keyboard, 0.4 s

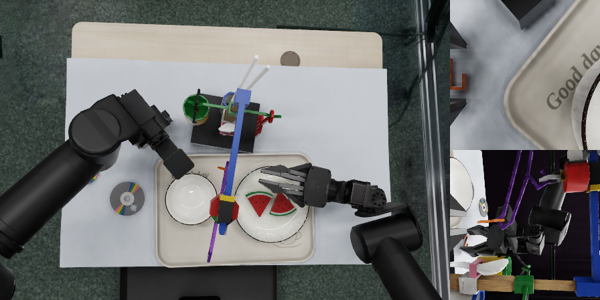R 144 722 -14, -98 5 21, 21 3 98, 13. L -100 854 90, 0 100 0, -76 0 -65, 56. Camera 867, 8 100 6, 100 -8 0

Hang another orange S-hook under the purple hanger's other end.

L> d1 w1 x56
